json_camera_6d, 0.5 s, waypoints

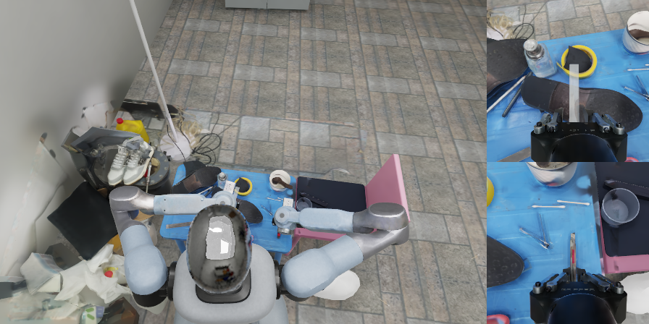R 179 302 1379, 4 30 95, 98 18 -10, 11. L -58 199 1351, 5 16 99, 96 27 -9, 38. Camera 1348, 1 -52 -85
{"right": {"position": [0.179, 0.302, 1.379], "rotation": [0.205, -0.936, 0.286, 0.978, 0.184, -0.098], "gripper": 0.011}, "left": {"position": [-0.058, 0.199, 1.351], "rotation": [0.277, -0.951, 0.138, 0.959, 0.266, -0.094], "gripper": 0.038}}

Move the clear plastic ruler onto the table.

{"right": {"position": [0.178, 0.303, 1.380], "rotation": [0.203, -0.935, 0.291, 0.978, 0.181, -0.104], "gripper": 0.032}, "left": {"position": [-0.056, 0.202, 1.355], "rotation": [0.276, -0.951, 0.143, 0.960, 0.264, -0.094], "gripper": 0.037}}
